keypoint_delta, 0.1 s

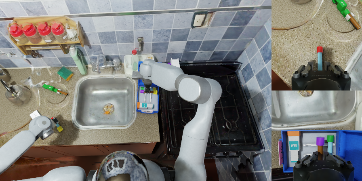R 53 1080 510, 1 100 5, 8 -5 100, 16. L -533 1085 298, -26 92 31, 76 0 65, 34. Camera 1143, -2 90 43, 100 2 0

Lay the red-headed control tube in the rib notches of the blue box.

R499506500502498516499500485 L500500500503500503497500497
